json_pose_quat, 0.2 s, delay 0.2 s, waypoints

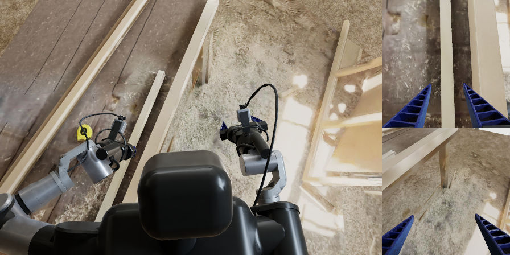R 447 -231 116, 82 11 -56, 14 -99 2, 103. L 401 190 78, 51 -22 -83, -39 -92 0, 56. Camera -48 -34 1260, 39 -2 -92, -8 -100 -1
{"right": {"position": [0.447, -0.231, 0.116], "rotation": [0.025, -0.882, -0.066, -0.466], "gripper": 0.103}, "left": {"position": [0.401, 0.190, 0.078], "rotation": [0.058, 0.937, -0.191, 0.285], "gripper": 0.056}}

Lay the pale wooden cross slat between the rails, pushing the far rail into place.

{"left": {"position": [0.400, 0.190, 0.056], "rotation": [0.052, 0.938, -0.192, 0.283], "gripper": 0.055}}
